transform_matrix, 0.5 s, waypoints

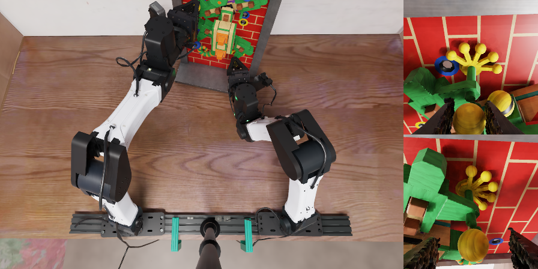R 507 -87 147, 99 9 -9, -8 -9 -99, 56. L 546 43 356, 91 -42 -1, -1 -4 100, 23. Camera 0 21 873, 34 1 -94, 0 -100 -1
right matrix: 0.097 -0.079 0.992 0.507 -0.992 -0.092 0.090 -0.087 0.084 -0.993 -0.087 0.147; gripper: 0.056
left matrix: 0.419 -0.011 0.908 0.546 0.907 -0.037 -0.419 0.043 0.038 0.999 -0.005 0.356; gripper: 0.023

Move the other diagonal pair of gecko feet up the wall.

right matrix: 0.107 -0.077 0.991 0.512 -0.991 -0.093 0.100 -0.086 0.085 -0.993 -0.086 0.146; gripper: 0.016
left gripper: 0.012
